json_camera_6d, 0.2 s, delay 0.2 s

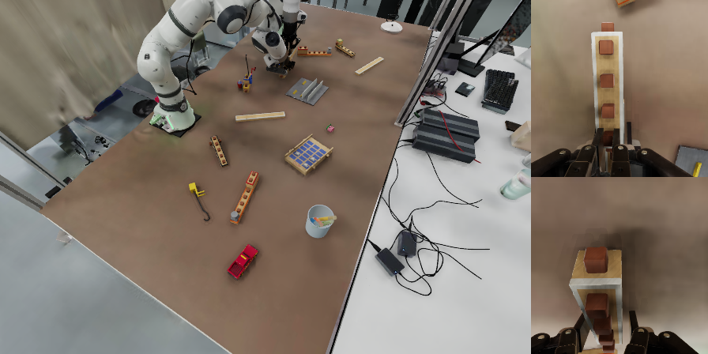R 128 -677 1486, 26 -4 96, -92 -31 24, 46. L 137 -745 1432, 1 58 82, 92 32 -23, 14. Camera 850, -1 -58 -82
{"right": {"position": [0.128, -0.677, 1.486], "rotation": [-0.293, 0.949, 0.117, -0.919, -0.313, 0.238], "gripper": 0.046}, "left": {"position": [0.137, -0.745, 1.432], "rotation": [0.392, -0.755, 0.526, 0.920, 0.315, -0.233], "gripper": 0.014}}

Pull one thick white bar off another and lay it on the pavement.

{"right": {"position": [0.129, -0.680, 1.482], "rotation": [-0.290, 0.950, 0.119, -0.919, -0.311, 0.241], "gripper": 0.046}, "left": {"position": [0.137, -0.745, 1.432], "rotation": [0.391, -0.755, 0.526, 0.921, 0.314, -0.233], "gripper": 0.000}}
